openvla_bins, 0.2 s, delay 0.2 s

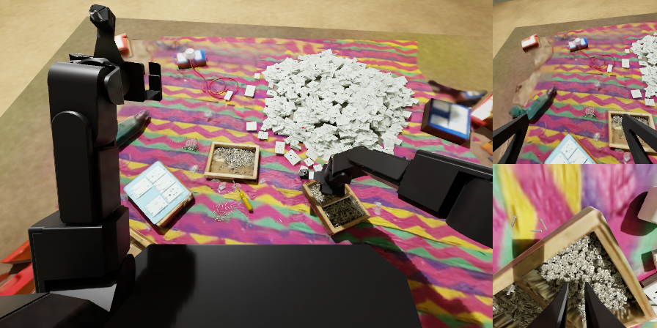R 270 92 754, 1 49 87, 20 -85 48, 16. L -238 -185 456, -9 -45 89, 99 6 13, 99. Base. Camera 751, -1 -49 -87

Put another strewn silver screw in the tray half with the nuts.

127 125 118 127 128 127 143 128 128 128 128 128 128 253 128 128 128
